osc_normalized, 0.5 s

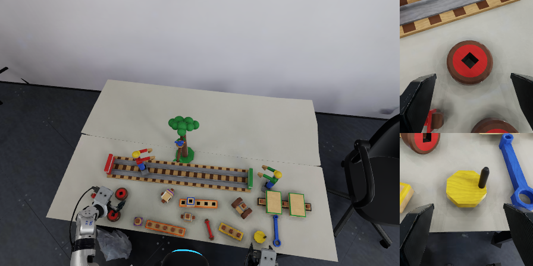R 157 -260 34, 85 -6 -53, -7 -100 0, 65. L 291 331 39, 65 -29 -70, -38 -93 3, 71. Camera 49 -21 1073, 49 3 -87, 9 -100 1

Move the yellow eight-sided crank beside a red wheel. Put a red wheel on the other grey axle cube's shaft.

[0.092, 0.000, -0.007, -0.002, -0.046, -0.001, -0.56, 0.049, -0.016, -0.045, 0.012, -0.016, -0.002, -0.76]
